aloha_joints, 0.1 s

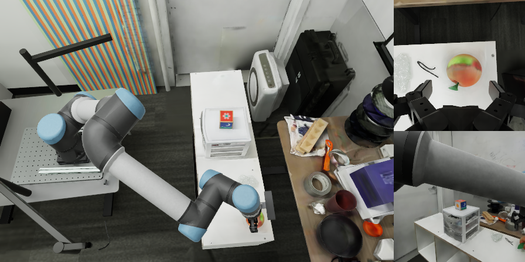R joints -217 -38 54 -119 -82 -33, 791 -377 112, 25 -1 -97, -5 -100 0, 85. Camera 573 -531 1134, 2 46 -89, 100 -7 -1
[-3.780, -0.666, 0.951, -2.073, -1.428, -0.570, 1.00]

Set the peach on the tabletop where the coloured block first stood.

[-3.786, -0.617, 0.917, -2.083, -1.426, -0.573, 1.00]
